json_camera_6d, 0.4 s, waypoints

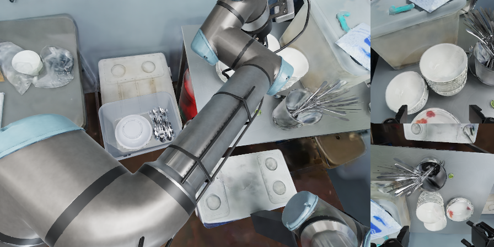R 465 -105 388, -21 -15 96, -97 17 -19, 88. L 261 -257 629, 51 7 86, 4 99 -10, 88. Camera 701, 11 -34 -93
{"right": {"position": [0.465, -0.105, 0.388], "rotation": [0.135, 0.973, 0.185, -0.968, 0.169, -0.187], "gripper": 0.088}, "left": {"position": [0.261, -0.257, 0.629], "rotation": [0.860, -0.086, -0.503, 0.039, 0.994, -0.103], "gripper": 0.088}}

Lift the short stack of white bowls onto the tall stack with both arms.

{"right": {"position": [0.499, -0.222, 0.394], "rotation": [0.419, 0.904, 0.089, -0.871, 0.427, -0.242], "gripper": 0.088}, "left": {"position": [0.261, -0.257, 0.629], "rotation": [0.860, -0.085, -0.503, 0.038, 0.994, -0.103], "gripper": 0.088}}
